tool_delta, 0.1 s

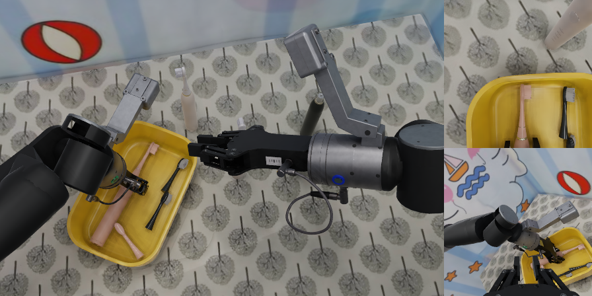R -24 543 224, -90 37 22, 41 62 67, 18. L -166 817 264, 4 99 16, 92 2 -39, 33. Camera 837, 0 93 38, 100 0 0

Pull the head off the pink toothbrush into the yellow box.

R500500500500500500501 L492500499500494501501
